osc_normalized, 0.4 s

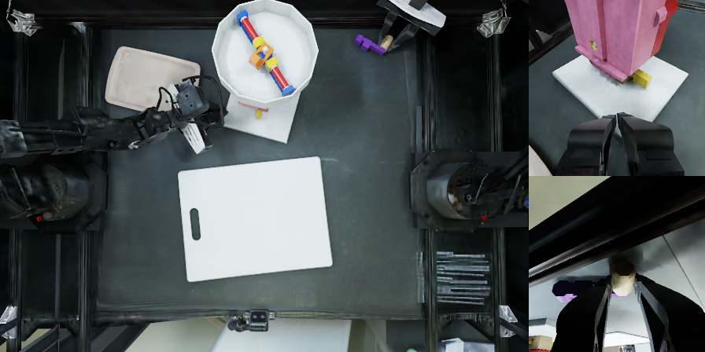R 371 -323 14, -33 19 -93, -50 -87 0, 19. L 190 85 48, 37 -73 -58, -89 -45 1, 0. Camera 15 -8 701, 3 -1 -100, 0 -100 1

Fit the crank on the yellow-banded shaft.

[-0.045, 0.024, 0.032, -0.007, 0.053, 0.032, 1.00, 0.000, 0.000, 0.000, 0.000, 0.000, 0.000, 1.00]
